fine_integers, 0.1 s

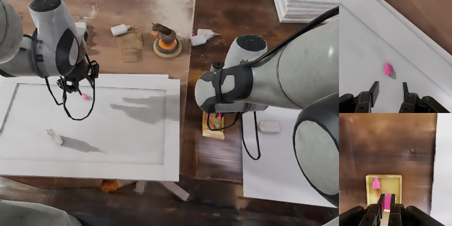R 446 -151 61, -1 -1 -100, 2 -100 1, 13. L 468 317 97, 2 -2 -100, 69 -72 3, 42. Camera 2 11 865, 47 1 -88, 11 -99 4
44629,-15069,6103,31276,339,-221,1327,46779,31689,9650,28850,11658,169,4205

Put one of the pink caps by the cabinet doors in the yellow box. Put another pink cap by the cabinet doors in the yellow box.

45603,-15769,5115,31370,197,53,7,46990,32752,9651,28827,12533,63,4226
